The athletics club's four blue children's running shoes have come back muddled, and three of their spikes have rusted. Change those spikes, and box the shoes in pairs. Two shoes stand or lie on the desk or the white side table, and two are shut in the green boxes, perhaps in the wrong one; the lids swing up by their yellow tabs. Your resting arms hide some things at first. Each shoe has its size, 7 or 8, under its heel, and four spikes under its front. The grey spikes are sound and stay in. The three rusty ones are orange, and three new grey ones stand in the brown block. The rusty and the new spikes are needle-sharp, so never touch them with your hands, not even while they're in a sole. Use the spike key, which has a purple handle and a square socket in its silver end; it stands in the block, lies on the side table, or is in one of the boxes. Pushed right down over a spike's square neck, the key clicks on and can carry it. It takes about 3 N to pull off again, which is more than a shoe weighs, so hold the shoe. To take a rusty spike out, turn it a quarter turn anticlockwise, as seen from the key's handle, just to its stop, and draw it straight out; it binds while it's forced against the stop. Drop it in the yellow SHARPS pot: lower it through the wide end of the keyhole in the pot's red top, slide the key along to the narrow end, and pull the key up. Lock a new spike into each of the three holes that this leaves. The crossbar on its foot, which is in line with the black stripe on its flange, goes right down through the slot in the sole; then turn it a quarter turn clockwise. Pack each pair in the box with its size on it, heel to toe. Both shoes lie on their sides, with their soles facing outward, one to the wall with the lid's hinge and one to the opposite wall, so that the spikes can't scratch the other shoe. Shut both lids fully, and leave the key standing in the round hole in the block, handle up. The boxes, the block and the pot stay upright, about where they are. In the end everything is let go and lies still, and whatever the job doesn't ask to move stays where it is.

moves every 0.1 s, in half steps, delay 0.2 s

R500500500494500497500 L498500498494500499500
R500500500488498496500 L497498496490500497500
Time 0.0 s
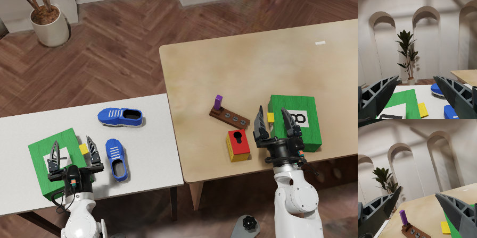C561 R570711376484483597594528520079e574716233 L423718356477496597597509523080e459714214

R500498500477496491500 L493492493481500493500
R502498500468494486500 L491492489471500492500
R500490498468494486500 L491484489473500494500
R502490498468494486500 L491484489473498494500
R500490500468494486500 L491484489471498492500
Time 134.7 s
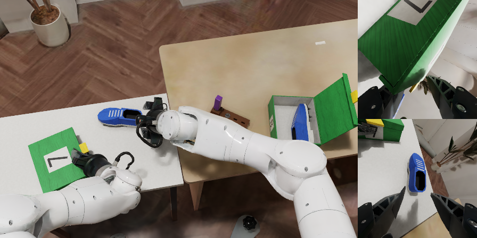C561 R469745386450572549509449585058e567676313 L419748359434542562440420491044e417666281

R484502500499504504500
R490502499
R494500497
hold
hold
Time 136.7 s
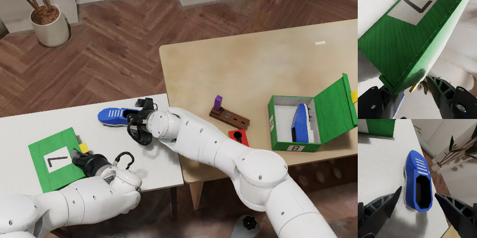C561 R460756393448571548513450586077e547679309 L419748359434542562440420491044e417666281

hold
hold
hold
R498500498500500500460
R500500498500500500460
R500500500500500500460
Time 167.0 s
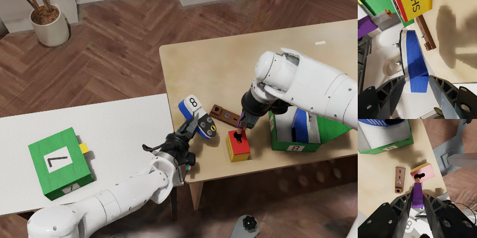C561 R550724370483598504470499405020e602629307 L513737385546509588456589514050e433689281

R502510500502500500490
R502522498
R501526494
R499524496
R498518498
R498516500
R498514502
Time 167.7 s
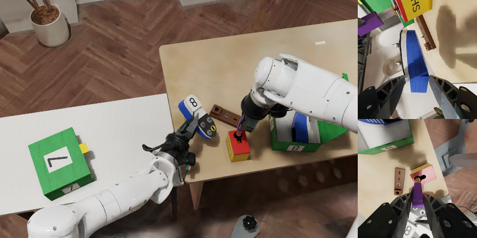C561 R550729370483598505469500405020e602630308 L513737385546509588456589514050e433689281

R498514500e492496503
R498516500e492496503
R502518500
R500518498
R499518494
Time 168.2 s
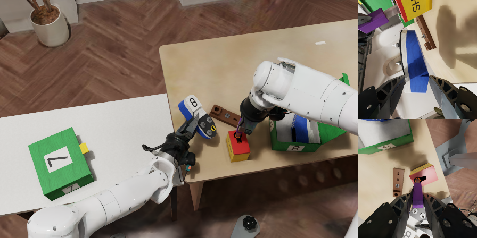C561 R550732370483598505469500405020e601631308 L513737385546509588456589514050e433689281

R500512488
R501506480
R503502478
R503500480
R502500482
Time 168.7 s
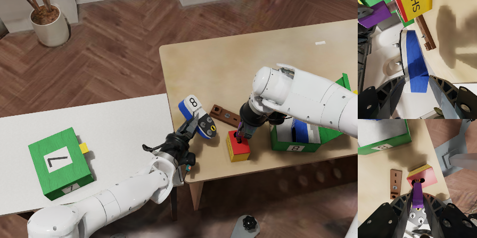C561 R550735367483598505470500405020e602632308 L513737385546509588456589514050e433689281

R504500484
R503494492e501484496
R500488498e496480497
R500478502
R500474500
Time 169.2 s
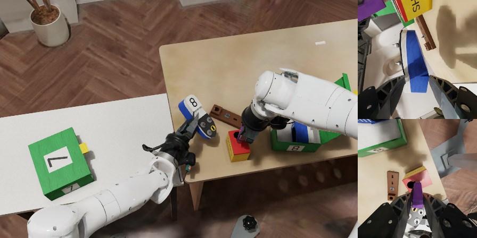C561 R551734364483598505469499405020e604630306 L513737385546509588456589514050e433689281

R500464498
R500456500
R498472514502502500490
R499496526502504500490
R492510545500508500490e460502525
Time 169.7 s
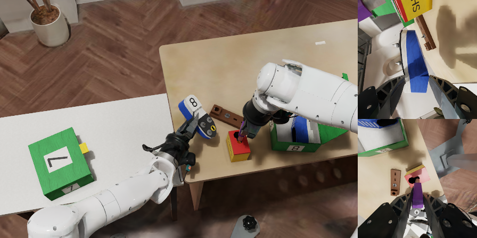C561 R551725365482598506469500405020e602626306 L513737385546509588456589514050e433689281

R486514561500510500490e445508535
R491516569500510498490
R491520567500510498490
R487518569500510500490
R486516563500510500490
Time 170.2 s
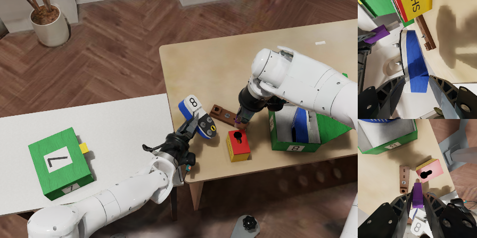C561 R549728380484598507461500408020e593629312 L513737385546509588456589514050e433689281

R492512541500506500490
R492512531500504500490
R494512533500506500490
R492512533
R494510527500504500490
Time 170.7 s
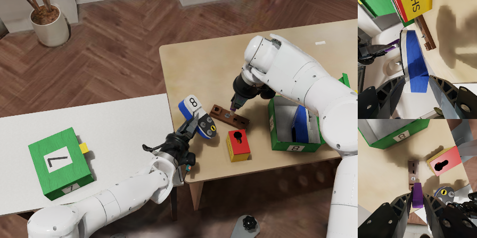C561 R546731392484598508455500411020e582637317 L513737385546509588456589514050e433689281

R498508518
R499512508
R499516504
R500518500
R500516500
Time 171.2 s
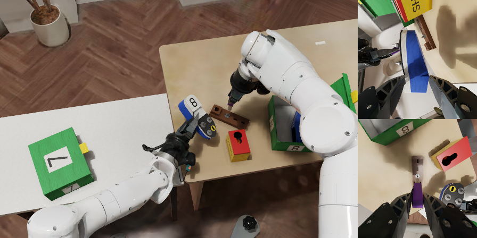C561 R546733396484598509453500412020e575642319 L513737385546509588456589514050e433689281

R498516502
R497514504
R498510502
R500504500
hold
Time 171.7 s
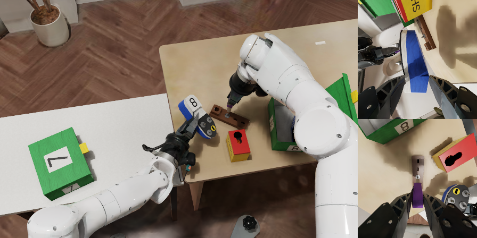C561 R545736396484598509453500412020e574645319 L513737385546509588456589514050e433689281

hold
R500514498500502500490
R499526496
R497530494
R499524496
R498518500
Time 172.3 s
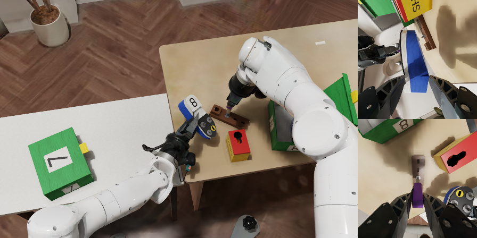C561 R546740396484598509452500412020e574647319 L513737385546509588456589514050e433689281

R498516500
R498516500
R498514500
R498510500
R498506500e490510501
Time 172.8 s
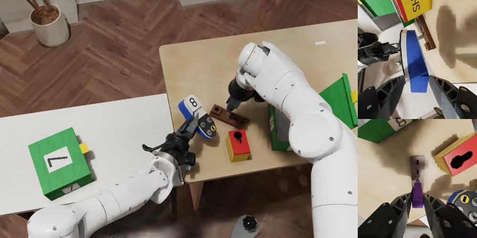C561 R546744396484598509452500412020e573649319 L513737385546509588456589514050e433689281

R496494499
R498484498
R498462500
R502446502
R496448481501508510490
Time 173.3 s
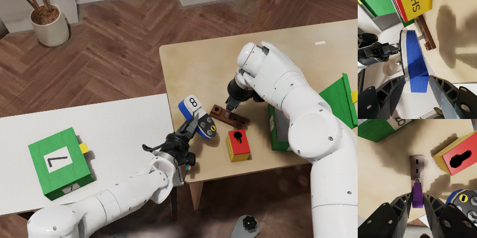C561 R545741395484598509453500412020e576647318 L513737385546509588456589514050e433689281

R493460461501514520490
R491462444500518528490
R486458442502520531490
R486458438502522533490
R486458438502520533490
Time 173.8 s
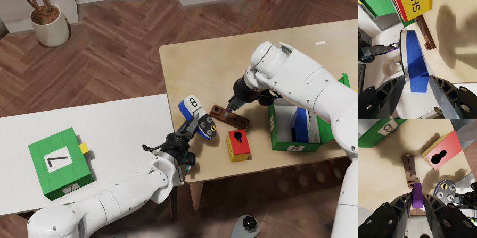C561 R543730387469594514442493419020e594637312 L513737385546509588456589514050e433689281

R488458438502520531490
R486458440504520531490
R485478460503514523490
R488498480500506512490
R489506490499504506490
